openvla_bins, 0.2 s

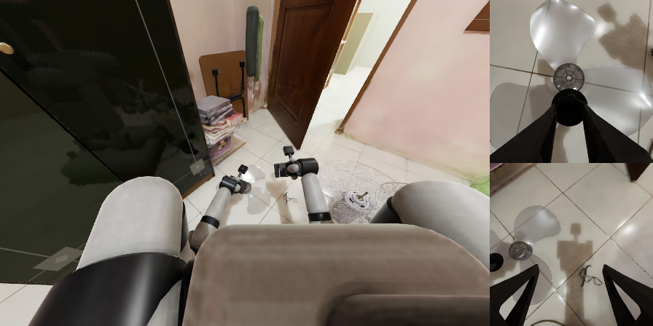R 206 38 720, -6 10 99, 99 -8 7, 87. L -19 131 799, 29 21 93, 87 36 -35, 33. Base. Camera 786, 0 -69 -73

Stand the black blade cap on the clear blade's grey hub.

128 128 128 128 128 128 248 133 132 141 127 128 129 0 128 128 128
